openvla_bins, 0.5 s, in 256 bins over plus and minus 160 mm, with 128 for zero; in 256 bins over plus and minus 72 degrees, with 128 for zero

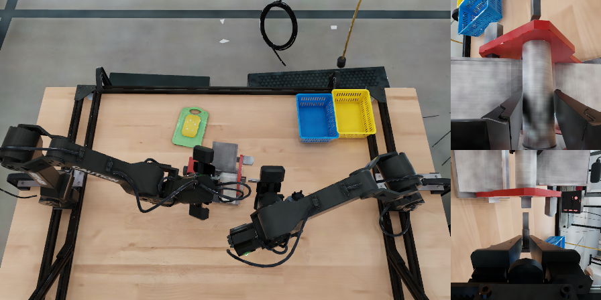R 96 87 954, -10 -46 88, 7 -89 -45, 10. L -19 72 963, 59 -14 79, -9 97 24, 25. Camera 1028, -1 -41 -91

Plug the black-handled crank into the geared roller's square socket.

124 128 128 128 128 128 0 128 128 128 128 128 128 0
